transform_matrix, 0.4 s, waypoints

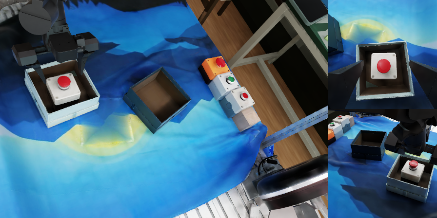R 459 -220 136, 50 4 -86, 5 -100 -2, 86. Camera 835 -361 759, -28 48 -83, 42 84 35
matrix: 0.864 0.052 0.500 0.459 0.034 -0.998 0.044 -0.220 0.502 -0.021 -0.865 0.136; gripper: 0.086

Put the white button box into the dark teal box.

matrix: 0.863 0.053 0.503 0.460 0.030 -0.998 0.055 -0.215 0.505 -0.032 -0.863 0.066
